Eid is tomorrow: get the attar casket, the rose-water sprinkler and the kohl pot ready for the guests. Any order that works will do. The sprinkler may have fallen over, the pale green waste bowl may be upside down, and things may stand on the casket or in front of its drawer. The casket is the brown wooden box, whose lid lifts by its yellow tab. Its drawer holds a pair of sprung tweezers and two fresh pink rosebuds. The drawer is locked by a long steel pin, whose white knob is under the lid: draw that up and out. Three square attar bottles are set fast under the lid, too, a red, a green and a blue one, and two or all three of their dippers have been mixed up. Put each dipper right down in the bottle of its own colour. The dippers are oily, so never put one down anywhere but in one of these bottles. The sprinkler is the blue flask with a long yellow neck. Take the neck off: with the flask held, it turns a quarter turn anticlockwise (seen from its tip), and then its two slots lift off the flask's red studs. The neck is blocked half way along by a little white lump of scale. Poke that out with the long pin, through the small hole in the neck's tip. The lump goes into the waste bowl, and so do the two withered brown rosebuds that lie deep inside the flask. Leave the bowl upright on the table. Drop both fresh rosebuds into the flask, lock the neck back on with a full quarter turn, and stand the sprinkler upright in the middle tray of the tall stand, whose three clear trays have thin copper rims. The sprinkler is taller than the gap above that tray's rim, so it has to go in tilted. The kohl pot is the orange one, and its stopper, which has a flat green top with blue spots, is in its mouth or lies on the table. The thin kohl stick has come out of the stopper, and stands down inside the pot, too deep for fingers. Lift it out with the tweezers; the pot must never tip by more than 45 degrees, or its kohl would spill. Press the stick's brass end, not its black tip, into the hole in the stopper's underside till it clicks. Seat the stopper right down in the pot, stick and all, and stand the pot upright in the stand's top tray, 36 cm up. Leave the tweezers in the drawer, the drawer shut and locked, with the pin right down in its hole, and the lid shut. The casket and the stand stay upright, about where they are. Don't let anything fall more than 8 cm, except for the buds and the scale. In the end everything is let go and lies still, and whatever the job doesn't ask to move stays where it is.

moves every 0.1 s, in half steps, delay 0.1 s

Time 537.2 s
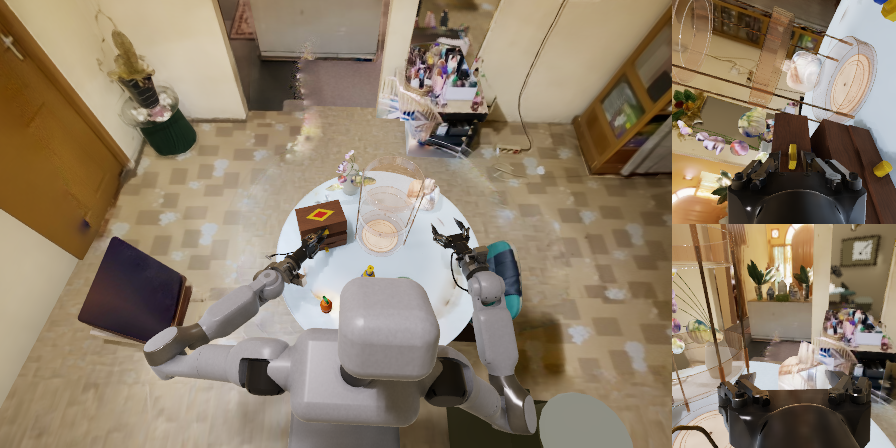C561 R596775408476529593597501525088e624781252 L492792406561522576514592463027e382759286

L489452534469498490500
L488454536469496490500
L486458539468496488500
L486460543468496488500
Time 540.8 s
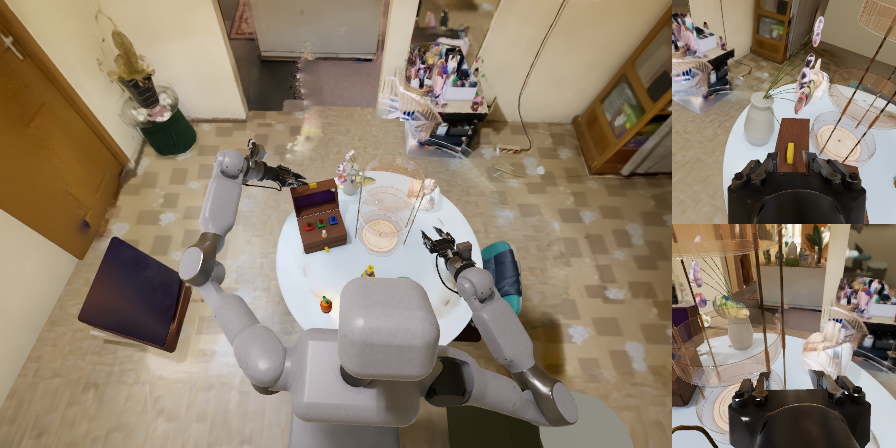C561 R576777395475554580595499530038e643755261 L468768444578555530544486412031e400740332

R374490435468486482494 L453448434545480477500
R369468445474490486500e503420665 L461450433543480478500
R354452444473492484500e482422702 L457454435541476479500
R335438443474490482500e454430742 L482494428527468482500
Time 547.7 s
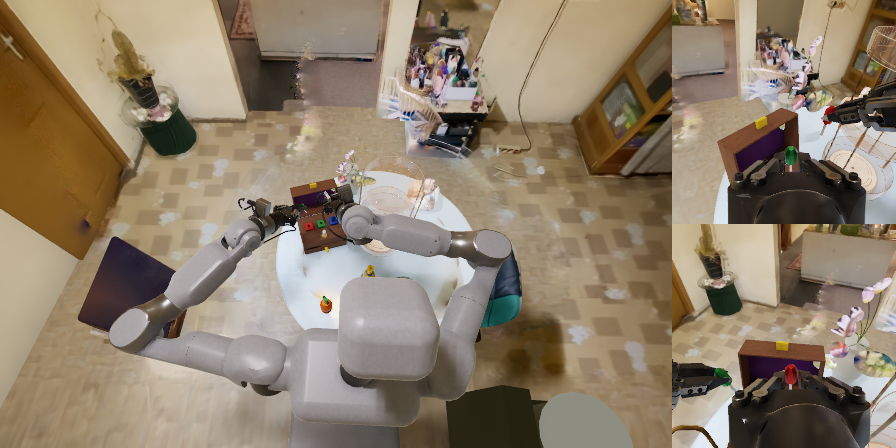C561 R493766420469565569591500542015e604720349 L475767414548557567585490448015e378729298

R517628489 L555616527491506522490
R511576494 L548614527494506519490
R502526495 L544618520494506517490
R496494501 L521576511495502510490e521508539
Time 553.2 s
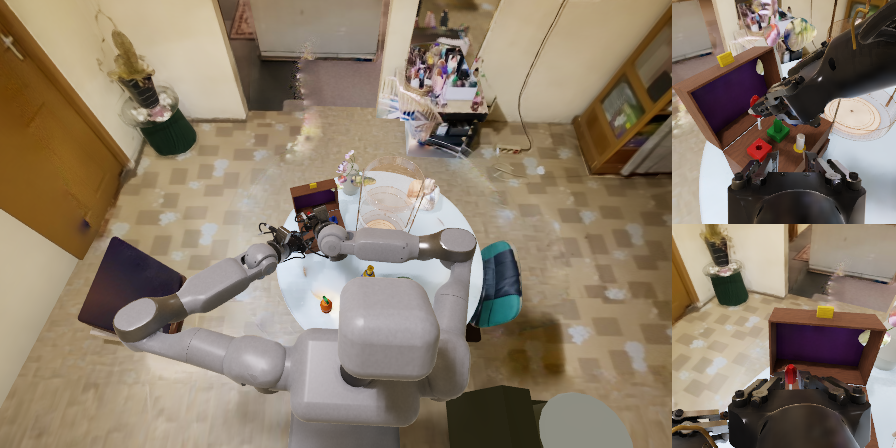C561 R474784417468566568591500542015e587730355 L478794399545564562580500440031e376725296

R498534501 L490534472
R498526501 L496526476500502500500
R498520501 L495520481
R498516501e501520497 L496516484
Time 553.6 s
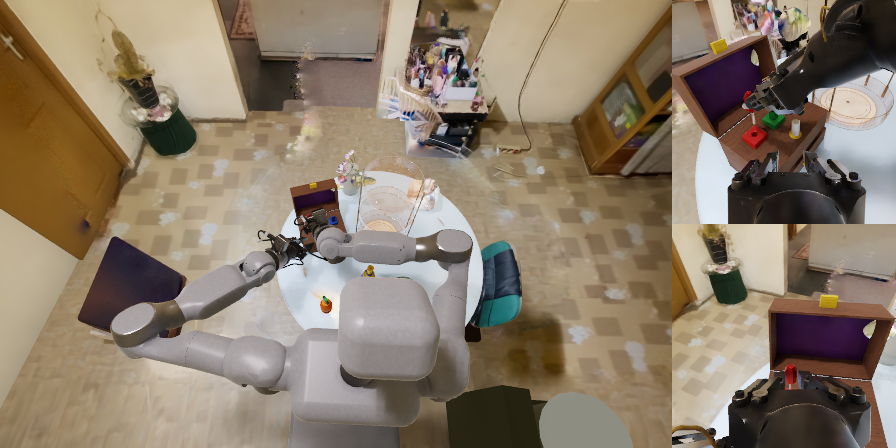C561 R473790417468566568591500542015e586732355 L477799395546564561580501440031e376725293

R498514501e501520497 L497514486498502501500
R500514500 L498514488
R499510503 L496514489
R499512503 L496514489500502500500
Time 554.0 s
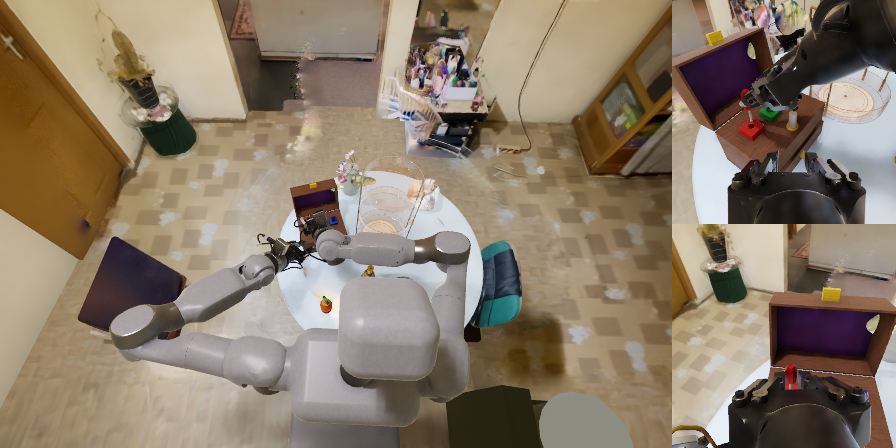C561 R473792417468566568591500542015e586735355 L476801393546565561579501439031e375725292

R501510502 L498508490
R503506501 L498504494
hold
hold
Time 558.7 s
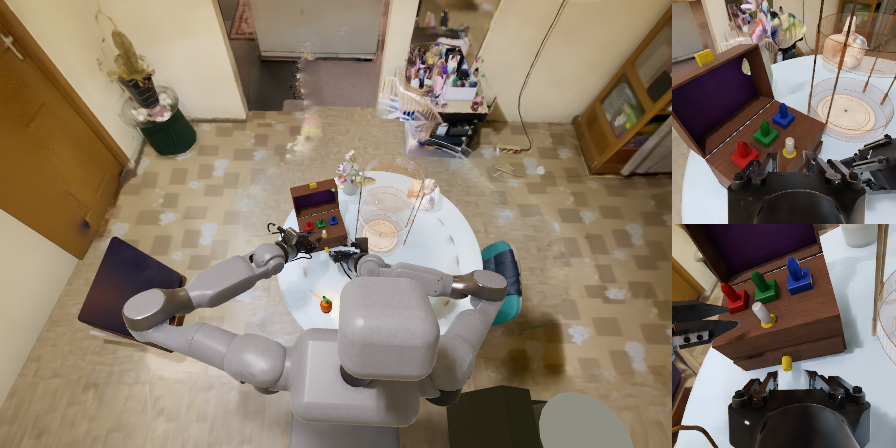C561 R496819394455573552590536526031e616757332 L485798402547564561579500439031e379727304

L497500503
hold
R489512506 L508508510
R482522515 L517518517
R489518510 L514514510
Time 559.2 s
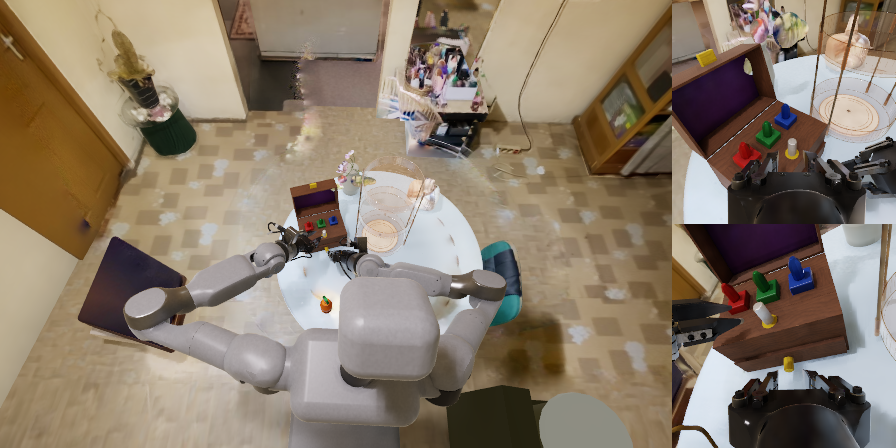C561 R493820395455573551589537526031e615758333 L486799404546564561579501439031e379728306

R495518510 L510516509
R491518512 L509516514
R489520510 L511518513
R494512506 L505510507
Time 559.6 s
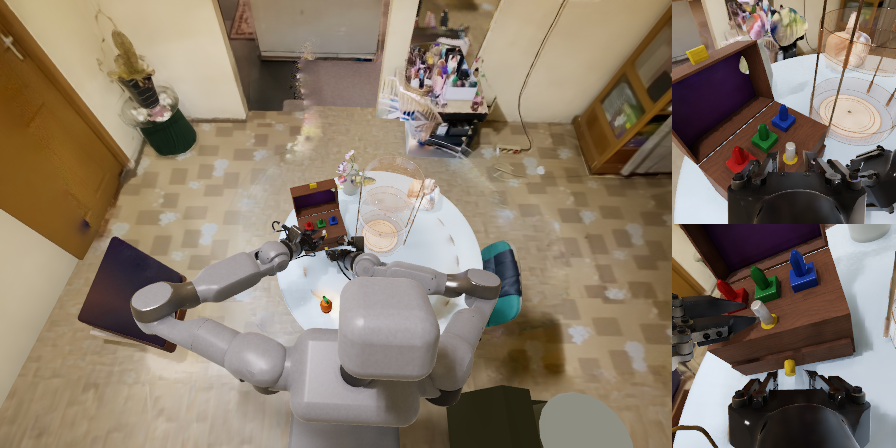C561 R492823398455573552589537525031e612759334 L488802406546565561579501439031e381729310

R496510506 L505508507
R496512506 L507510508
R494514506 L507512508
R494514506 L507512508
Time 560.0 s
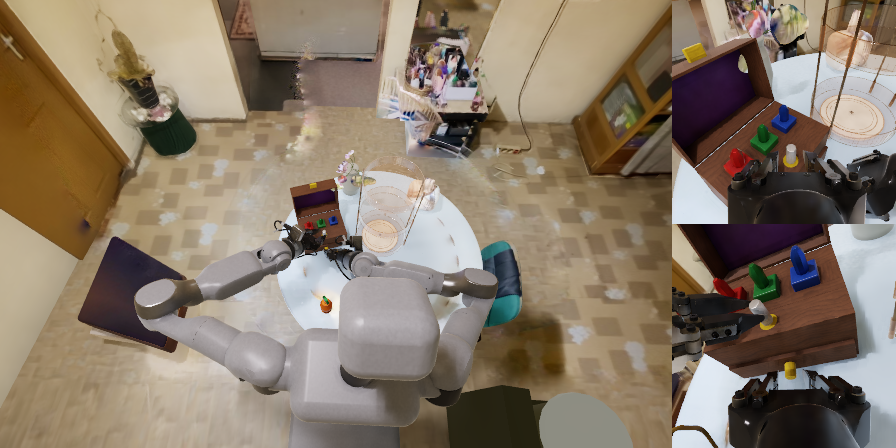C561 R491825399455573551589537525031e611760334 L489803407546565561579501439031e382730312

R494514506 L508510510
R497510503 L504508505
R498504501 L501504502e502490506
Le501490504
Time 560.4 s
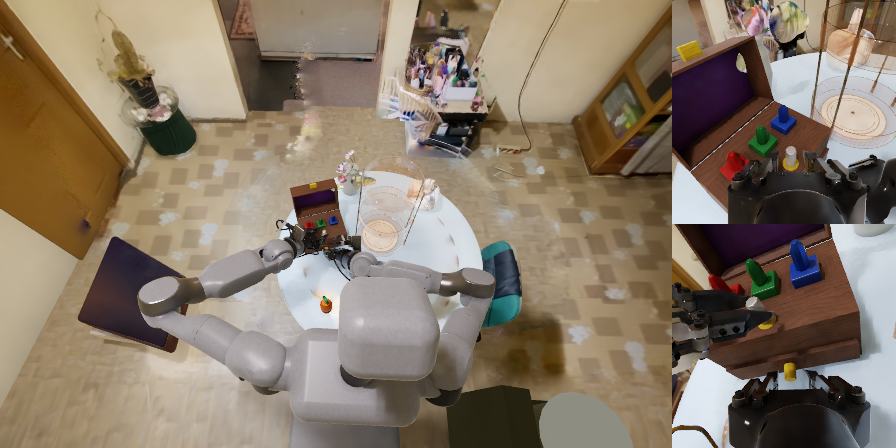C561 R490827400455573551589537525031e609761335 L490805408546565561579501439031e383730314

hold
hold
hold
L502498499500500500468
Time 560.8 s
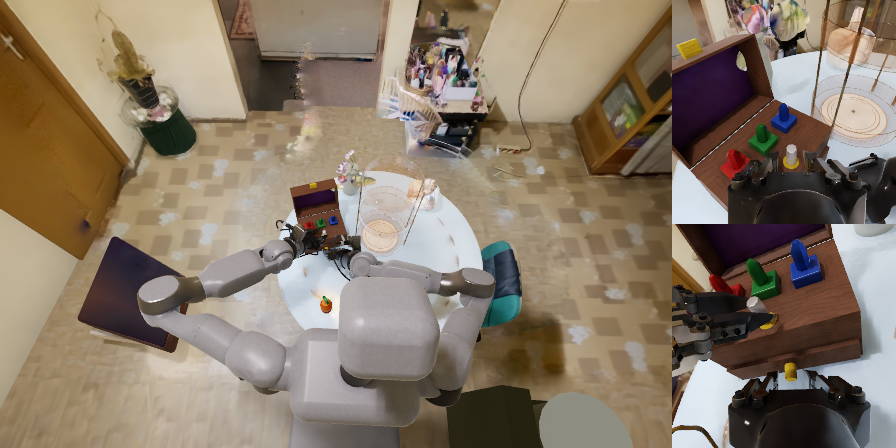C561 R490827400455573551589537525031e609761335 L490805408546565561579501439031e383729314

L500498500502500499468
L500498500502500499479
L502500499500500500488
L502500499500500500488
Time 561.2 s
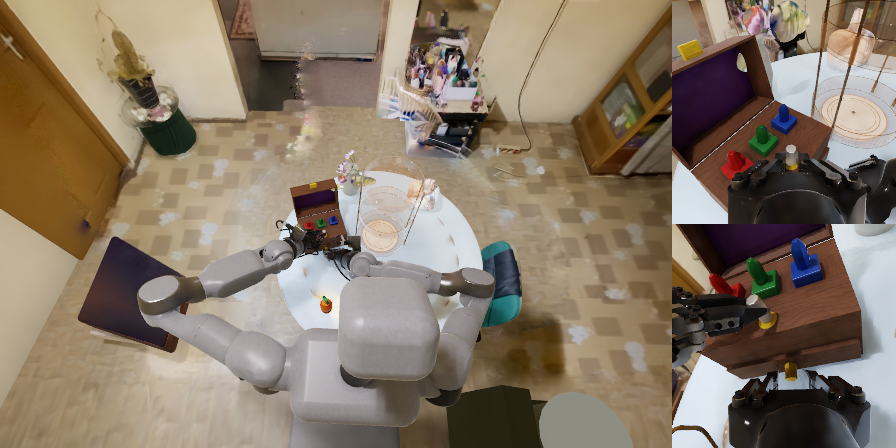C561 R490827400455573551589537525031e609761335 L490805409546564561579501439013e383729314

L500500500500500500488
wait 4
L500492500
L500486500
L500480500
L501476502
L501466502
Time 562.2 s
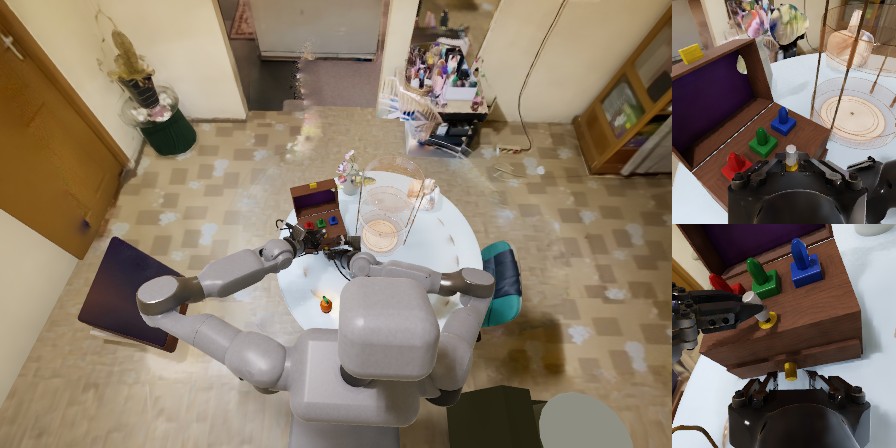C561 R490827400455573551589537525031e609761335 L490802408546565561579501439013e383728313

L501454502
L501448502
L501446502
L501448502
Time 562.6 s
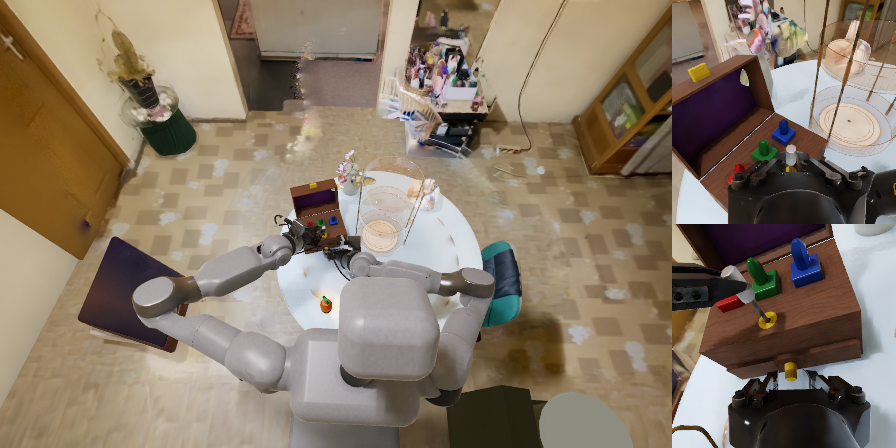C561 R490827400455573551589537525031e609761335 L490794408546565560579500439013e382726312

L501446504
L501448504
L501446504
L501466502e499478498
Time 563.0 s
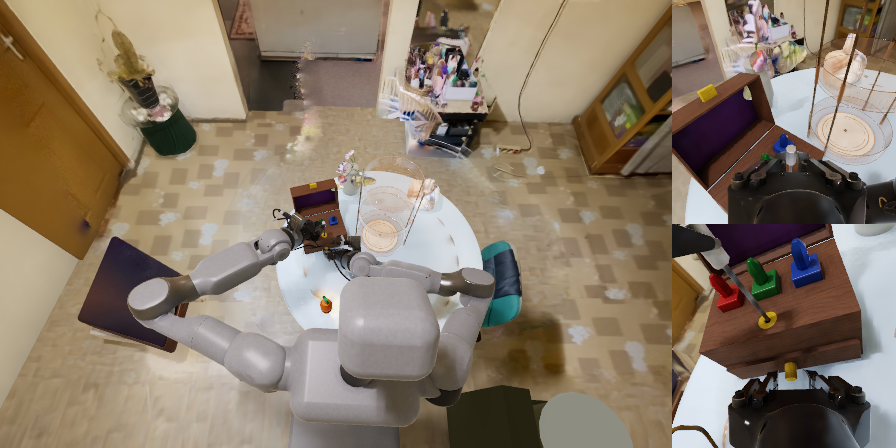C561 R490827400455573551589537525031e609761335 L490784408546565560579500439013e381724311

L501484502e500484500
hold
hold
hold
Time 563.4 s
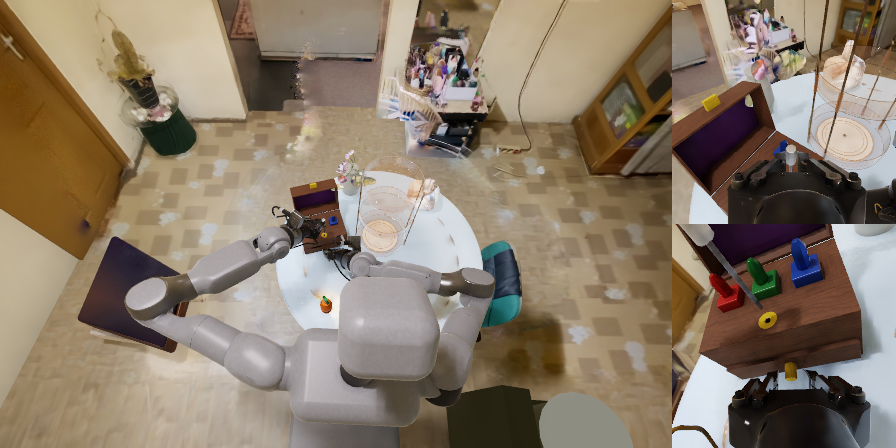C561 R490827400455573551589537525031e609761335 L490782408546564561579501439013e381722311

R500500500500498500469
R500500500500498500469
R503500501500500500480
R501500502500500500485
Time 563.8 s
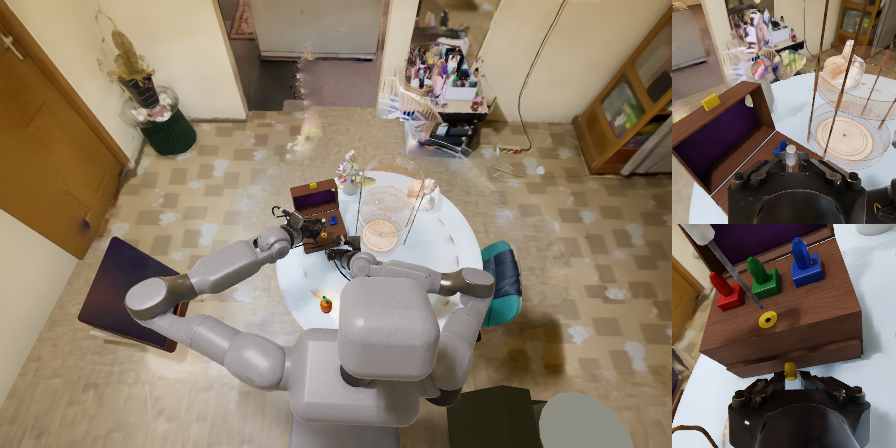C561 R490827399455573551589537526015e609760335 L490782408546564561579501439013e381722311

R501500502500500500485
R500500500500500500485
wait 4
R504500492
R505500485
R508500476
R509500471
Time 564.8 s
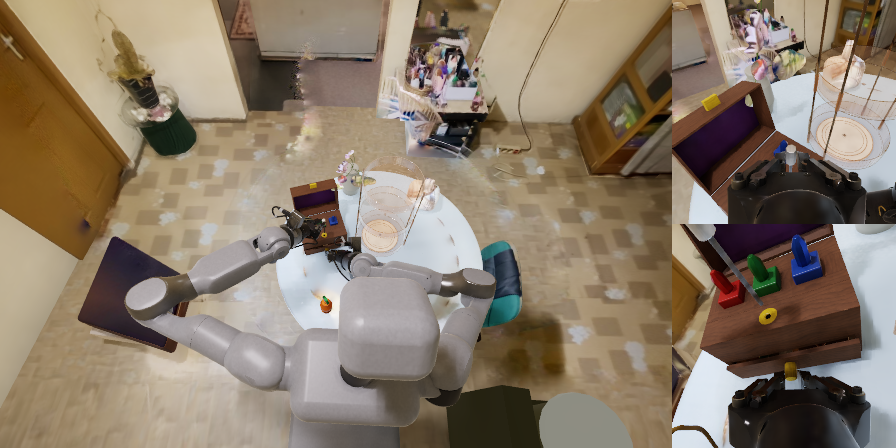C561 R491827397455573551589537526015e611761334 L490782408546564561579501439013e381722311

R510500462
R513500455
R513500453
R512500457
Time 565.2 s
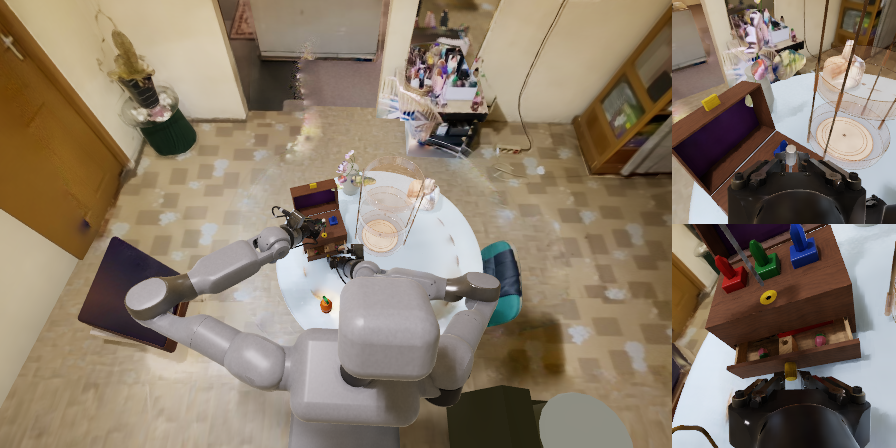C561 R493827389455573551589537526015e614761331 L490782408546564561579501439013e381722311

R509500467e510514481
R507500472e508514482
R506500476
R505500479
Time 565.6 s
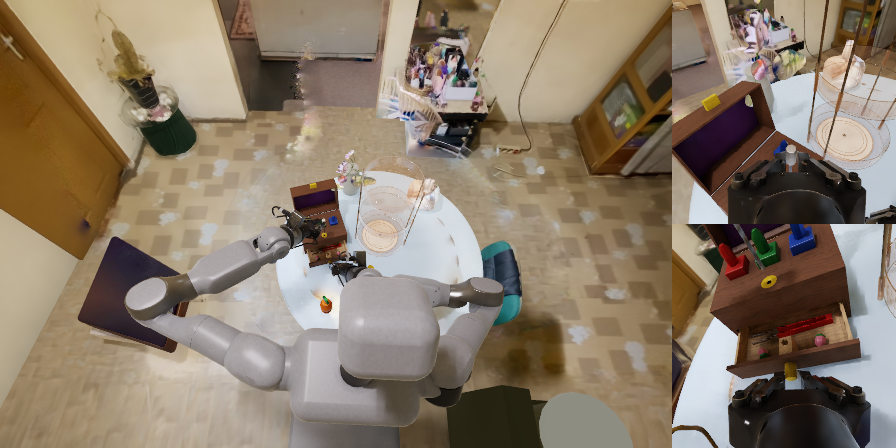C561 R494827384455573551589537526015e616763328 L490782408546564561579501439013e381722311

R504500482
R502500489
R502500489
R503500486
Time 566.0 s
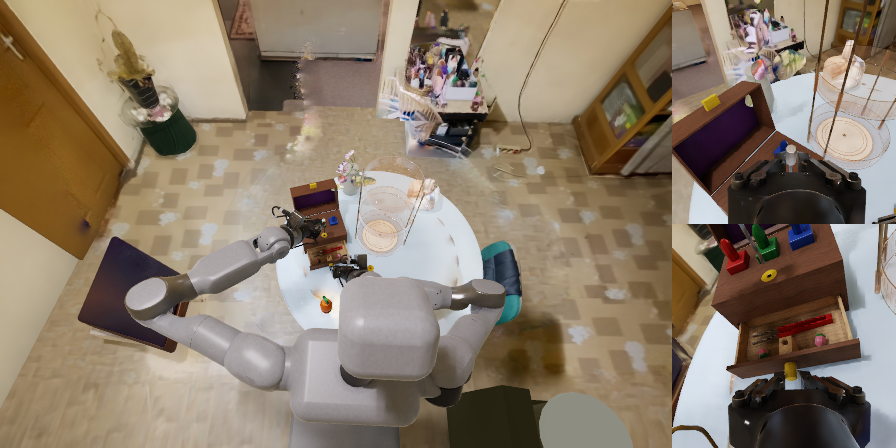C561 R495827382455573551589537526015e617763327 L490782408546564561579501439013e381722311

R504500482
R503500486
R501500491
hold
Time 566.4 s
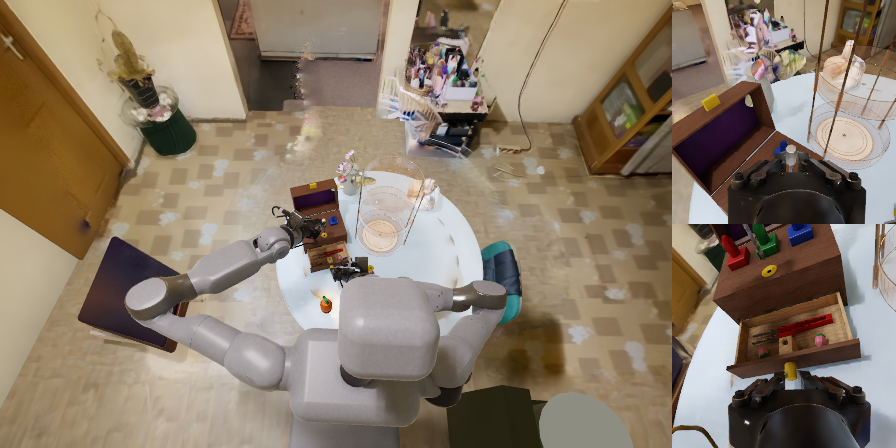C561 R496827379455573551589537526015e618763326 L490782408546564561579501439013e381722311

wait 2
R499500498500500500517
R499500498500500500517
R499500498500500500515
R500500500500500500505
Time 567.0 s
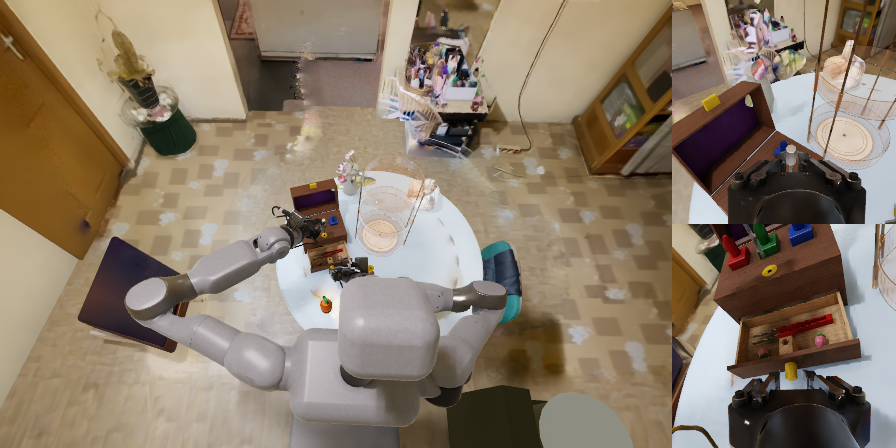C561 R496827379455573551589537526030e618763326 L490782408546564561579501439013e381722311

hold
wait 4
R509484490
R518470481
R518424481
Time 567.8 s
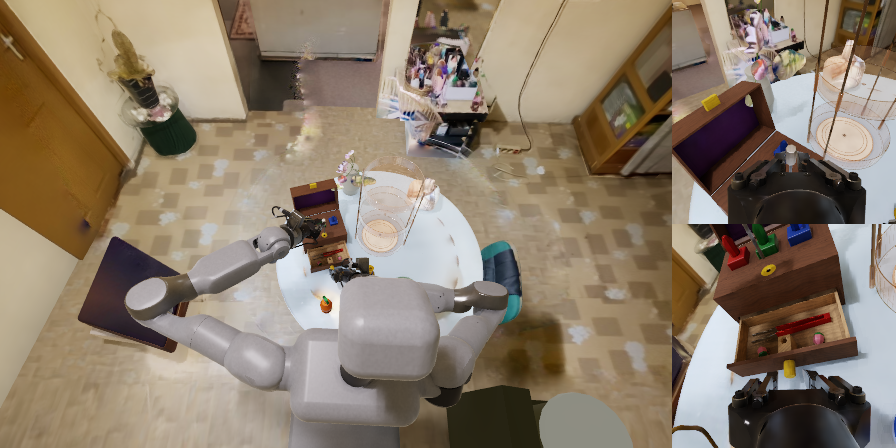C561 R498825377455573551590536526031e620761325 L490782408546564561579501439013e381722311

R514386486503496501500
R505362496505494502500
R503366497504496501500e508470510
R504366501507494502500e507472508
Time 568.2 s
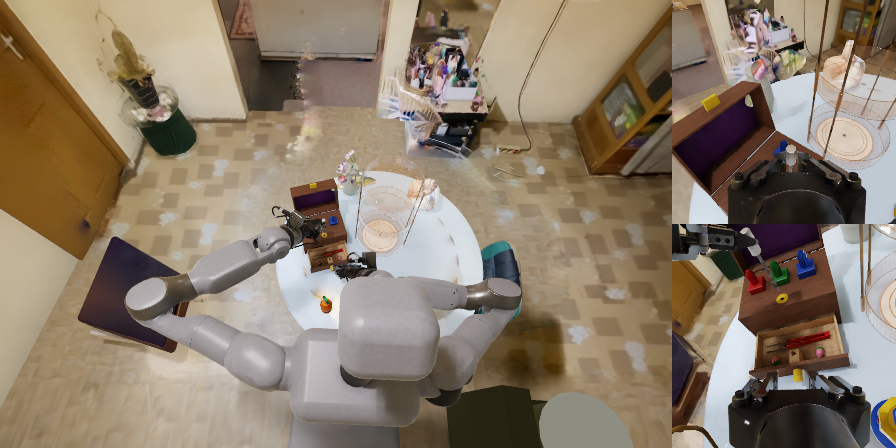C561 R501801375455574551589536528031e625753325 L490782408546564561579501439013e381722311

R508366497507490502500
R538396493516476498500
R561426486525462499500
R582470479526458497500
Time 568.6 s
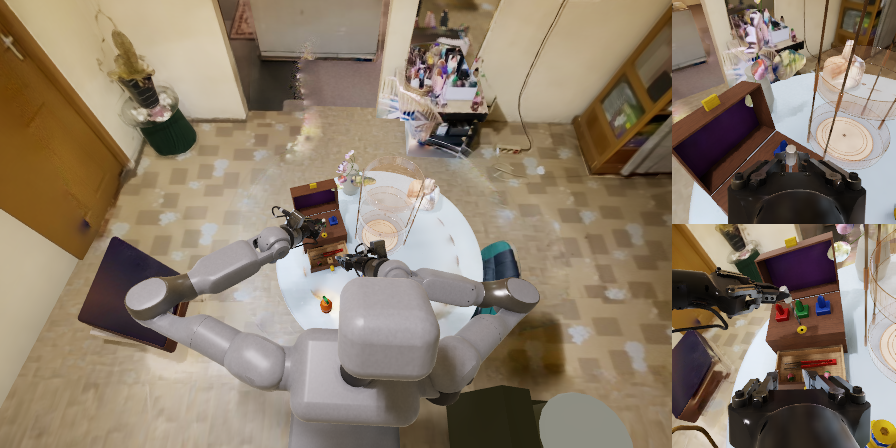C561 R507781373446568549582532547031e634743316 L490782408546564561579501439013e381722311

R584490478526456497500
R586504473524456496500
R589504476526456495500
R594508477528454494500e526430373
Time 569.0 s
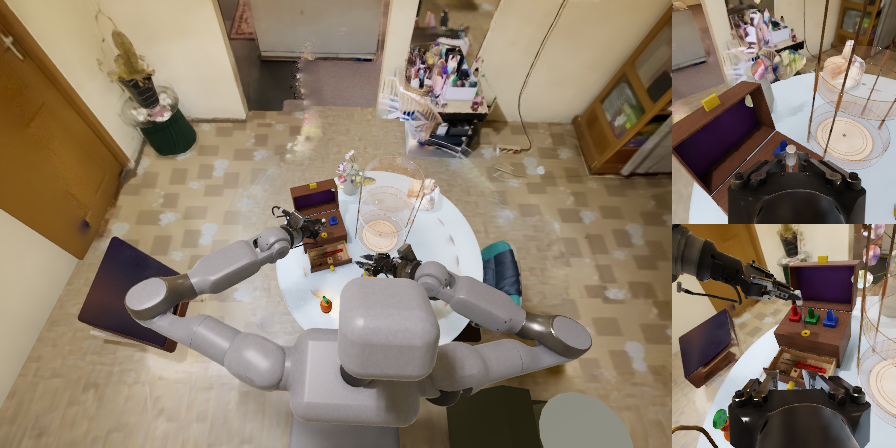C561 R522778368432560542562518576031e648732288 L490782408546564561579501439013e381722311

R596512476528452494500e514438393
R585558482521462494500e506464434
R567596491515474495500
R536624489506486498500
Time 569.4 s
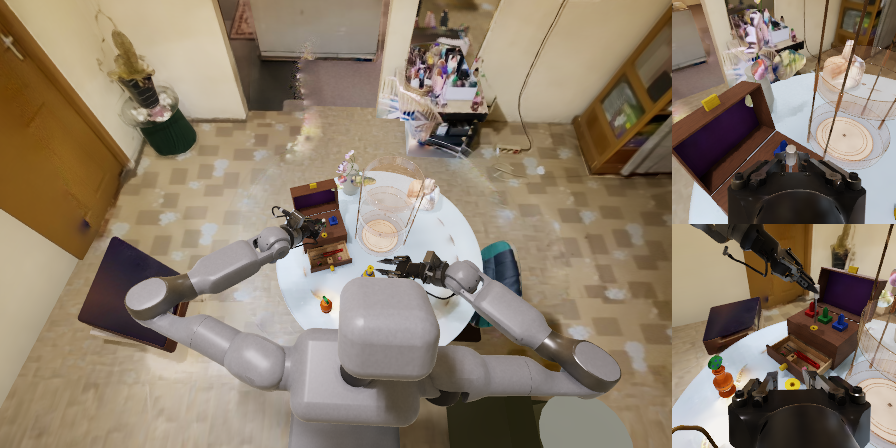C561 R537787364423556531538501593031e651724274 L490782408546564561579501439013e381722311

R520630497
R509632495498498501500
R509630497500496500500
R508580499
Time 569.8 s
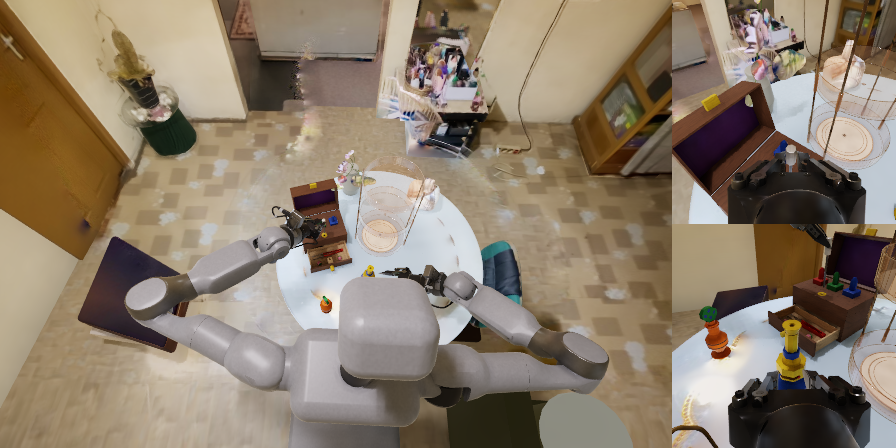C561 R539813363422555529534499594031e650729278 L490782408546564561579501439013e381722311

R506528500e498518501
R501498504e500510494
hold
hold
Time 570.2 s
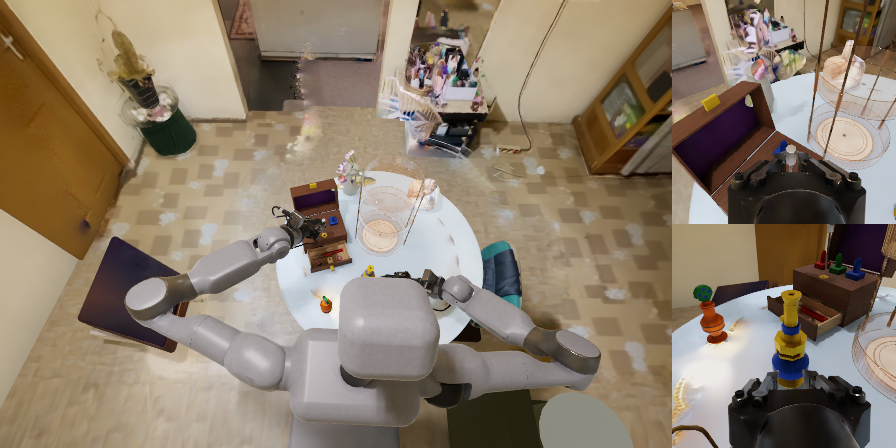C561 R540816363422555529535500594031e650732280 L490782408546564561579501439013e381722311

hold
hold
hold
R500500500500500500540
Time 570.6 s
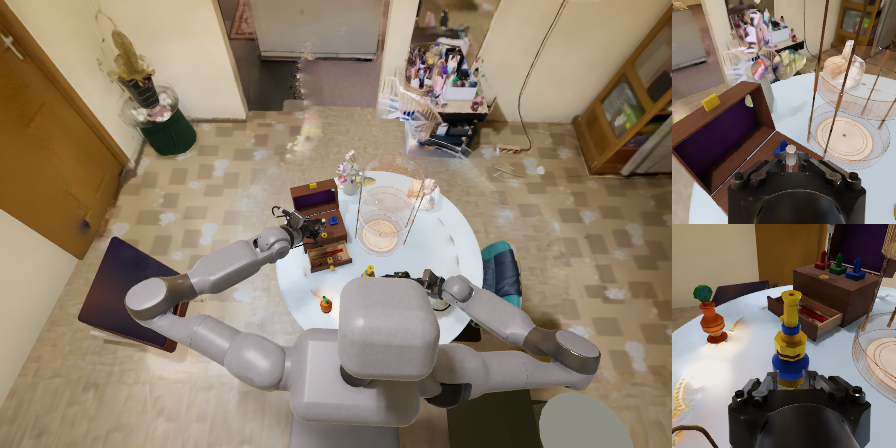C561 R540816363422555529534500594031e650732280 L490782408546564561579501439013e381722311

R500500500500500500540
R500500500500500500535
R500500500500500500517
R500500500500500500507
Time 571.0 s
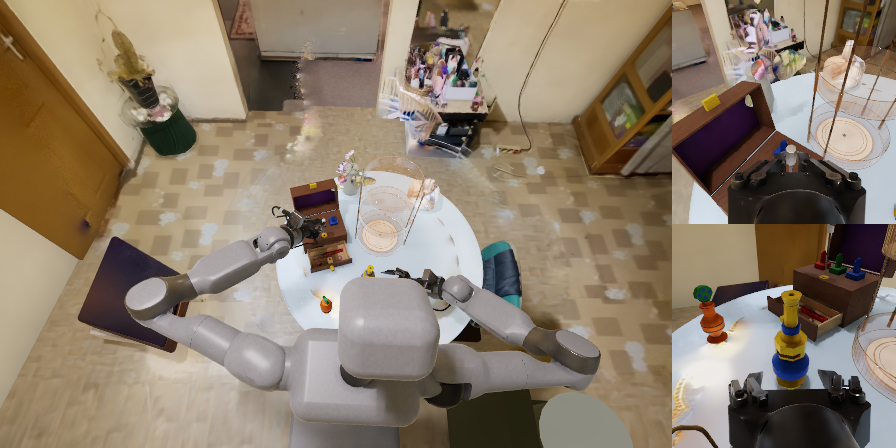C561 R540816363422555529534500594076e650732280 L490782408546564561579501439013e381722311

hold
hold
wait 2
R488508507
R474516511
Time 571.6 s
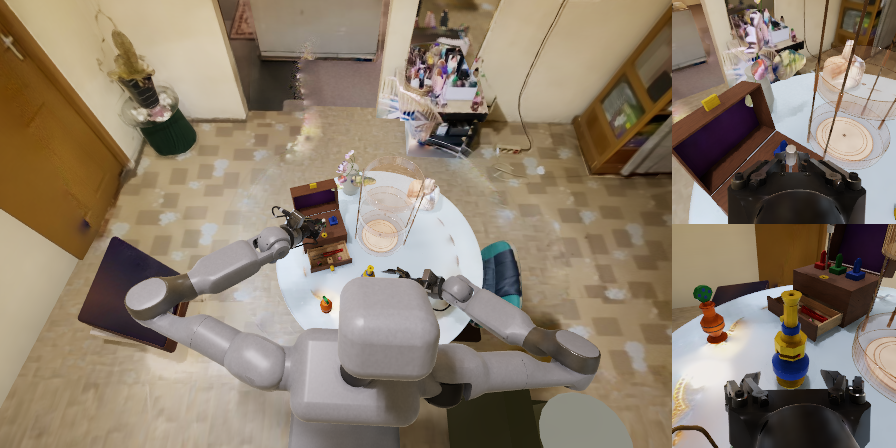C561 R539817364422555529534500594078e649734281 L490782408546564561579501439013e381722311

R469520513
R472522512
R485514505
R487512505
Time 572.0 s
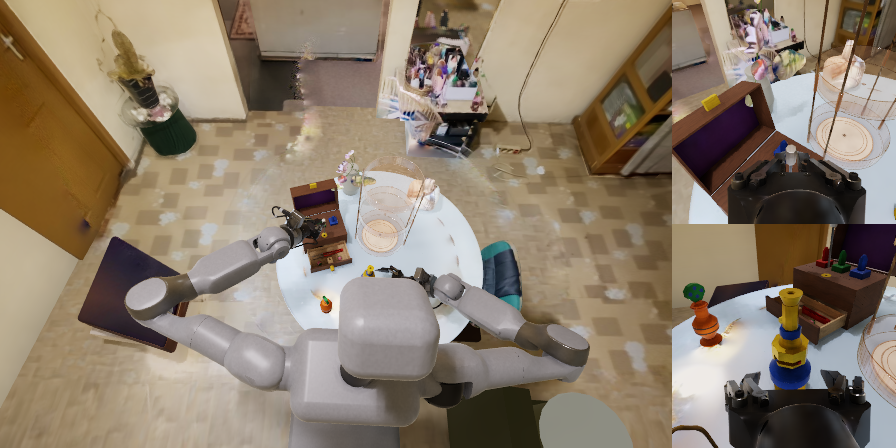C561 R534820366422555529534500594078e648738285 L490782408546564561579501439013e381722311

R486514507
R482514504
R491510503
R492508503
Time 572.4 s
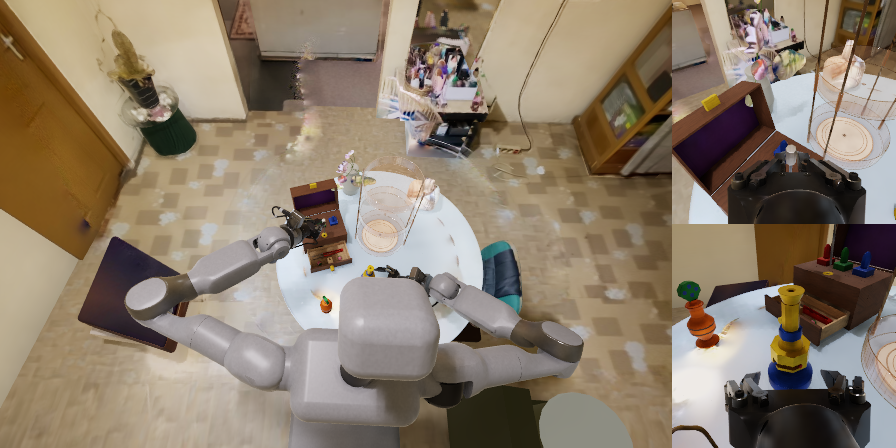C561 R531822367422555529534500594078e647741288 L490782408546564561579501439013e381722311

R492510503
R488510502
R488512502
R489510504
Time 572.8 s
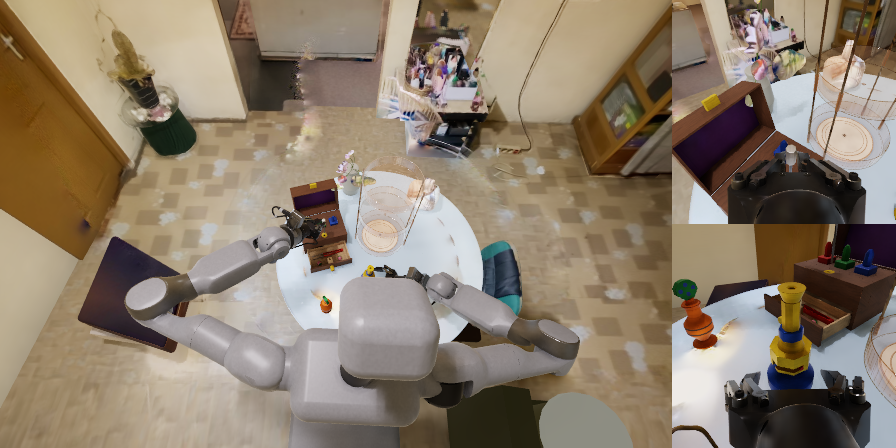C561 R529824368422555529534500594078e646743289 L490782408546564561579501439013e381722311

R494508502
R500504500
hold
hold
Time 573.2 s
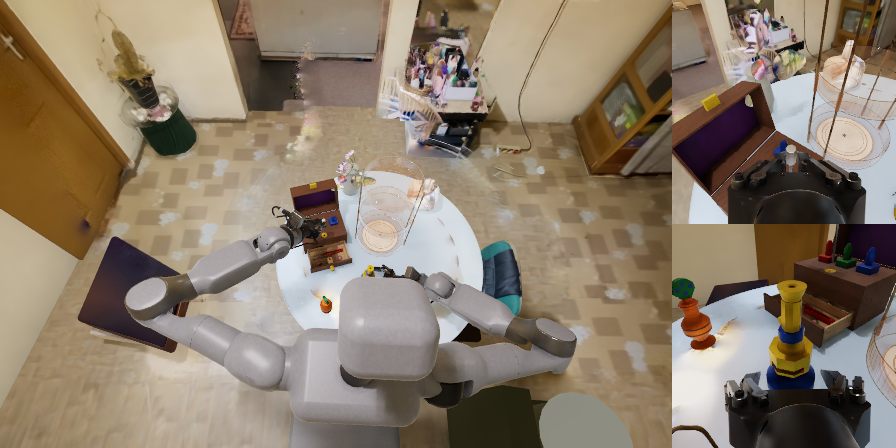C561 R528824369422555529534500594078e646744290 L490782408546564561579501439013e381722311

hold
R501502497499500498460
R500502500499500498460
R500500500500500500460
R500498500500500500460
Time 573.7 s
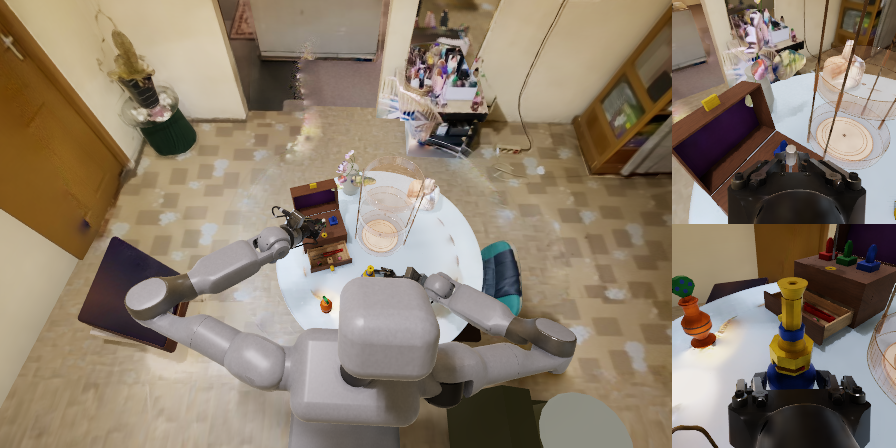C561 R528825368422556529534500594058e646744290 L490782408546564561579501439013e381722311

R500498500500500500460
R500498500500500500460
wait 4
R498484501 L511486460500520500490
R498468501 L524472419498540501490
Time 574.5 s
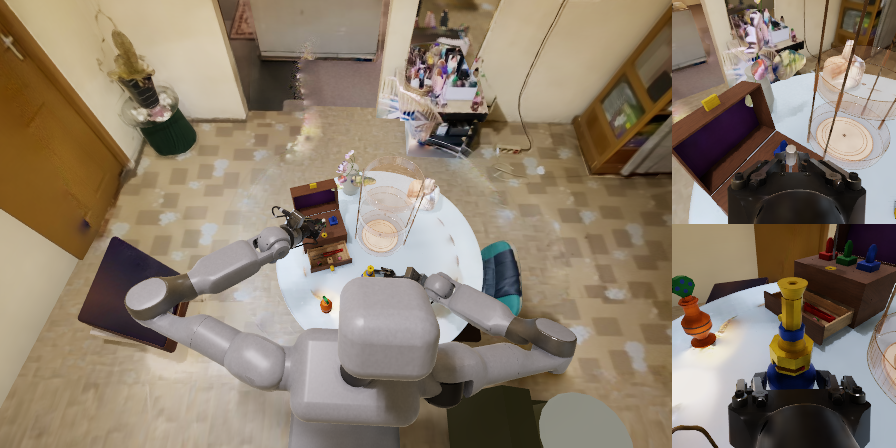C561 R529825368423557528535500594058e645744291 L492781405550564558575500434013e380721309

R474466516501486502490 L522464403499546503490
R451472530503472501490 L525462404501548502490
R461498533503480501490 L525462406503548501490
R485520524503492501490 L525462406503546501490
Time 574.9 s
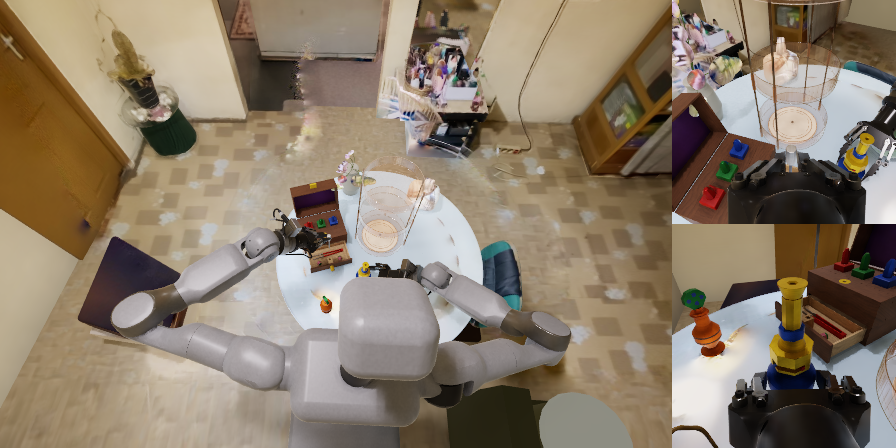C561 R522820371419556518522500598058e644746296 L497775384566566536547500412013e377719300

R499530509 L525462406501546502490
R497524503 L525460406501548502490
R496510501 L516474450502528499490
R496502499 L503490490502506499490
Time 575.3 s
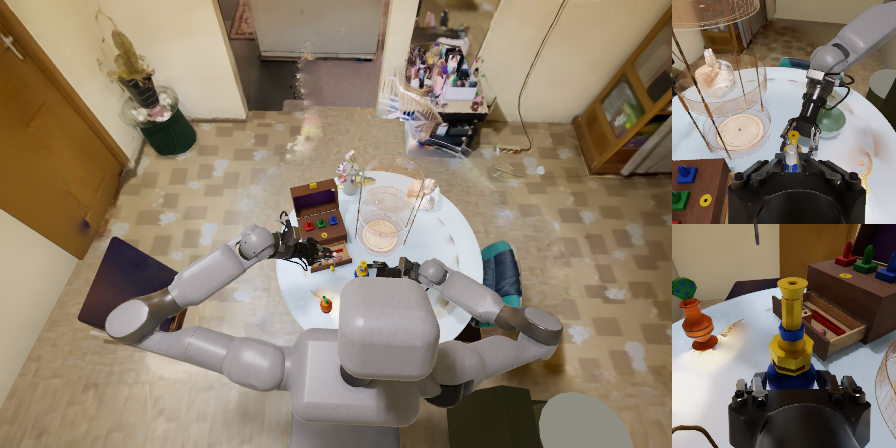C561 R522825372419556517521500598058e642749299 L502768367574566515520501402013e377718298

L499500503
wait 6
L530498506
L559498510
L554498502
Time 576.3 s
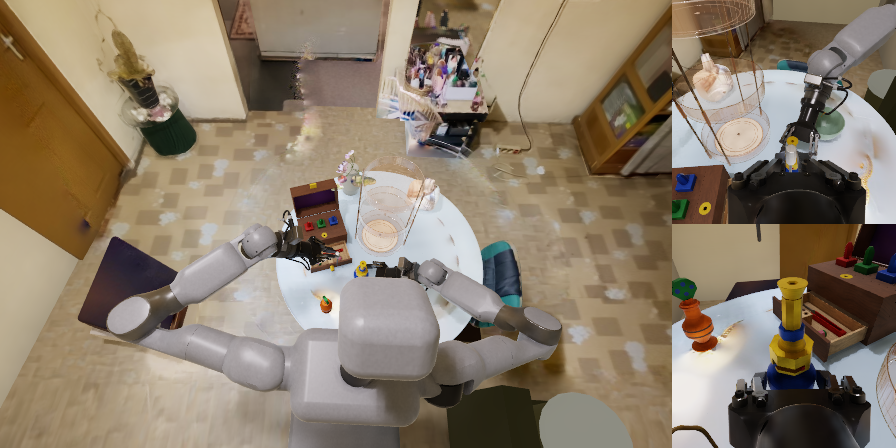C561 R521825372419556517521500598058e642749299 L507768369573566516521501402013e378718302

L549502501
L551500507
L550500503e525476551
L531500504e517472530
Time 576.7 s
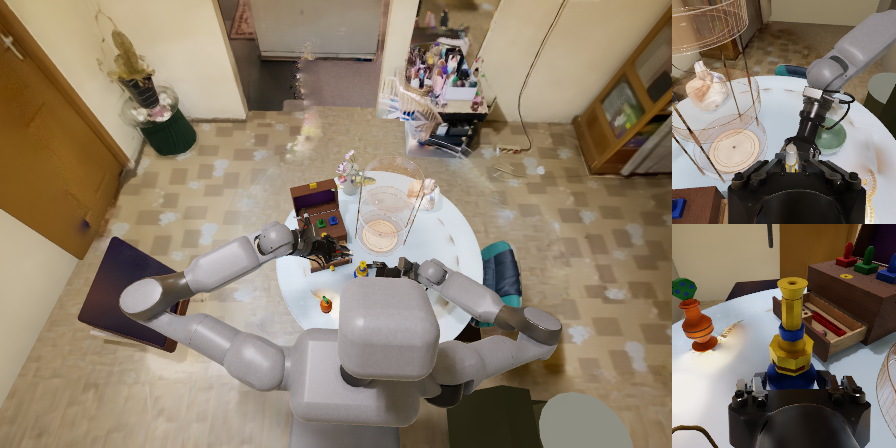C561 R521825372419556517521500598058e642749299 L517767369574566516520501402013e382716313

L523506504
L523508504
L523508500
L517508500e512474515
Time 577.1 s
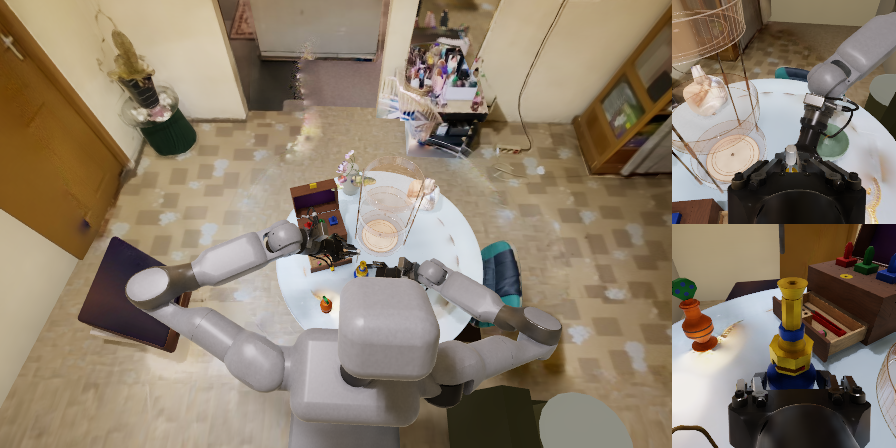C561 R521825372419556517521500598058e642749299 L522768371573566516520502402013e386712318

L515508501e513468512
L511508502
L513506502
L513504502
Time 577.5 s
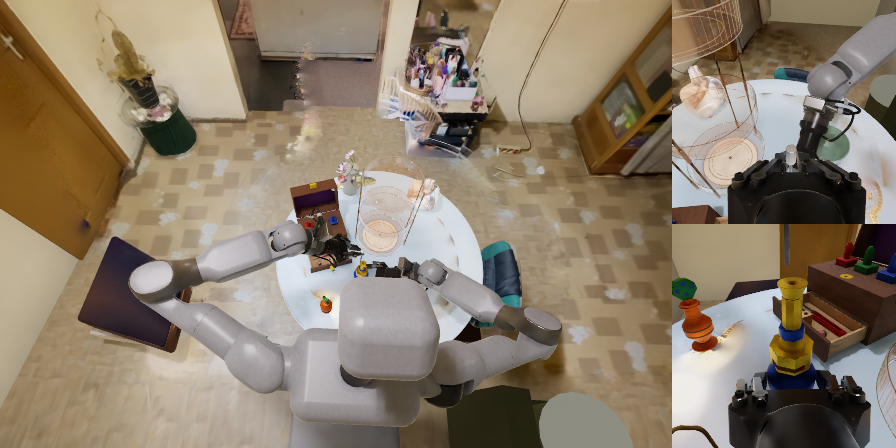C561 R521825372419556517521500598058e642749299 L525769371573566516520501402013e388708321

L509504501e511472507
L504504499e506474500
L498504501
hold
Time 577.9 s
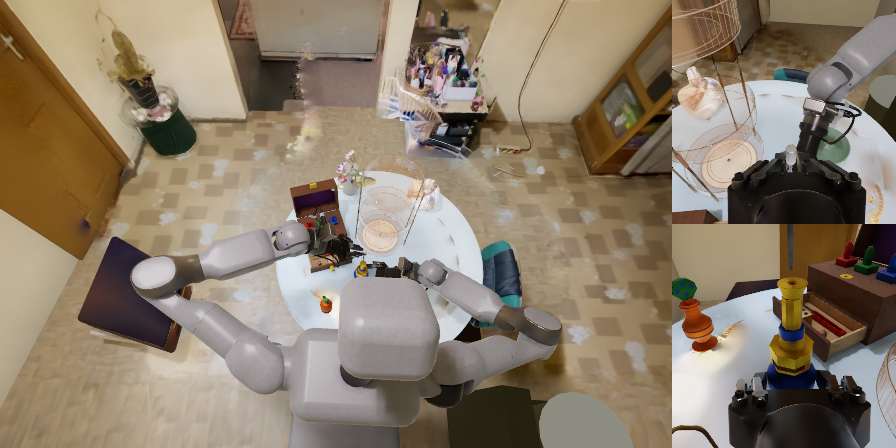C561 R521825372419556517521500598058e642749299 L526770371573566516520501402013e389706322

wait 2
L500502500
L500506500
L500510500
L500512500e508476504
L499512498e510470503
